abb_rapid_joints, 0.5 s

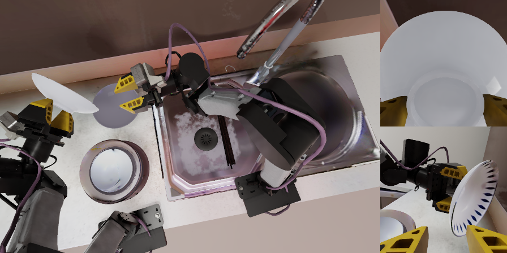R joints 28 112 57 71 -67 6, 319 111 246, -9 99 11, 98 8 16, 34. L joints 34 79 30 45 66 -84, 347 279 229, 84 -54 -4, 2 -4 100, 66. Camera 98 3 699, 22 -7 -97, -29 -96 0
T_ROB_R: MoveAbsJ [28.0,111.5,56.7,70.8,-66.7,5.7], vmax, fine, tool0;
T_ROB_R: g_MoveTo 34.3;
T_ROB_L: MoveAbsJ [33.6,79.2,29.8,44.7,66.1,-84.1], vmax, fine, tool0;
T_ROB_L: g_MoveTo 65.8;

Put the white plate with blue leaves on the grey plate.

T_ROB_R: MoveAbsJ [28.0,112.9,55.5,72.0,-66.1,7.2], vmax, fine, tool0;
T_ROB_R: g_MoveTo 35.1;
T_ROB_L: MoveAbsJ [33.3,77.1,30.5,49.9,68.1,-84.8], vmax, fine, tool0;
T_ROB_L: g_MoveTo 24.5;
